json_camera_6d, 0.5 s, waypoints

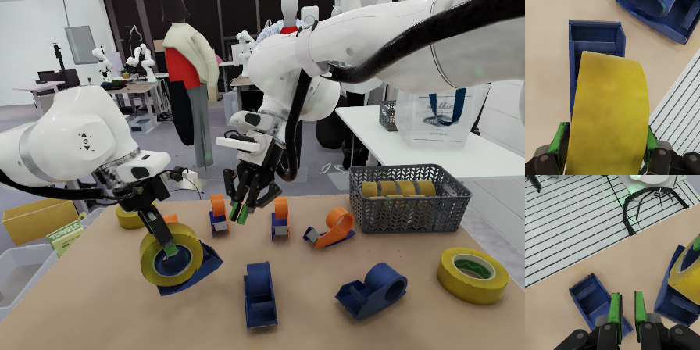R -50 84 588, -36 92 -13, -89 -30 36, 11. L -207 153 626, 31 87 39, 55 17 -82, 59. Camera 569, -7 -89 -45
{"right": {"position": [-0.050, 0.084, 0.588], "rotation": [-0.291, -0.242, -0.925, -0.886, -0.296, 0.356], "gripper": 0.011}, "left": {"position": [-0.207, 0.153, 0.626], "rotation": [0.776, -0.469, 0.421, 0.549, 0.175, -0.818], "gripper": 0.059}}

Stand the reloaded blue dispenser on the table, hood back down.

{"right": {"position": [-0.049, 0.084, 0.588], "rotation": [-0.290, -0.243, -0.925, -0.887, -0.295, 0.356], "gripper": 0.011}, "left": {"position": [-0.210, 0.166, 0.638], "rotation": [0.813, -0.429, 0.393, 0.549, 0.342, -0.763], "gripper": 0.019}}
